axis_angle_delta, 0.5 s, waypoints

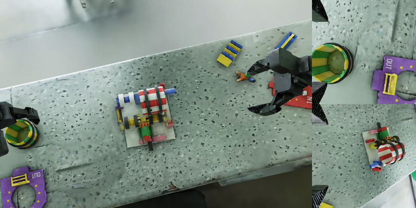R 401 -329 212, 14 55 -82, 97 -25 0, 105. L 436 376 106, -2 -6 -100, -22 97 -5, 105. Camera 148 -13 1018, 31 -5 -95, -17 -99 0

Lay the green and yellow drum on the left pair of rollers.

right position: 0.0 0.0 0.0; gripper: 10.5
left position: 0.0 2.9 -0.3; rotation: 0.20 -0.11 -0.97 16.8; gripper: 10.5
